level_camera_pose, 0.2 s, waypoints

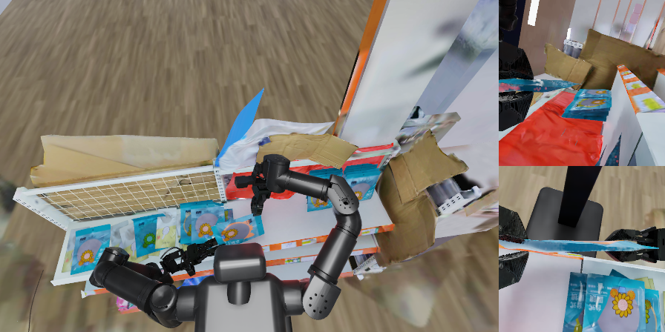R 5 1103 486, -21 90 -39, -32 31 89, 11. L -147 1221 389, 93 -4 36, -33 31 89, 15. Camera 1375, -1 83 56, 100 2 0
R501776371479590461468531589011 L463805347593496536467531589015

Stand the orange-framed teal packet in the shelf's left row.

R503775372482591462469531590000 L460805346593496535467531589047
